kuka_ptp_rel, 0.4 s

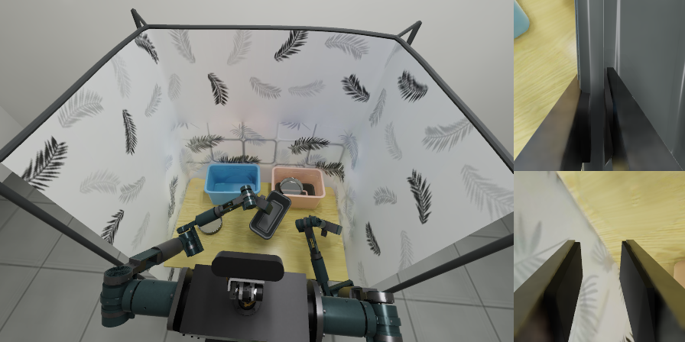R joints -81 91 69 -112 146 -109 30, 452 -386 149, 32 -47 -82, 44 84 -31, 22. L joints -130 -106 149 -88 -23 100 -42, 485 -17 225, 21 -25 -94, -47 -87 12, 4. Camera -96 -26 1281, 62 4 -78, 8 -100 1

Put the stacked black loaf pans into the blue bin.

R: GRIP(22.3)
L: PTP_REL {A1 -12.30, A2 5.62, A3 -4.92, A4 6.40, A5 -9.73, A6 -1.41, A7 28.22}
L: GRIP(0.0)
